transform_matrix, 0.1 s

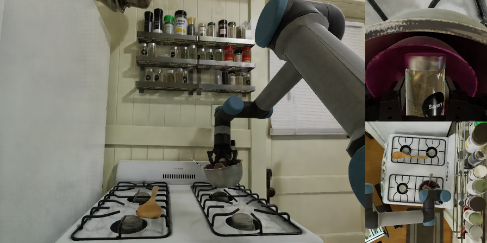R 631 23 91, -30 21 -93, -74 -67 9, 40. Camera -52 502 229, 92 -39 8, -39 -92 2
matrix: 0.603 -0.739 -0.300 0.631 -0.713 -0.668 0.213 0.023 -0.357 0.085 -0.930 0.091; gripper: 0.040

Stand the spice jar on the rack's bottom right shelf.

matrix: 0.606 -0.738 -0.297 0.632 -0.712 -0.669 0.211 0.023 -0.355 0.083 -0.931 0.105; gripper: 0.000
